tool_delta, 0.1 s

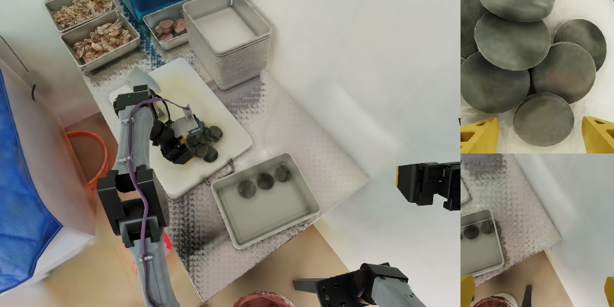R 336 392 163, -1 76 65, 100 -5 7, 93. L -135 703 357, 47 88 3, 42 -20 -88, 58. Camera 750, 0 90 44, 100 0 0

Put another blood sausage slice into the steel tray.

R500500500500500500500 L497503504498499499501
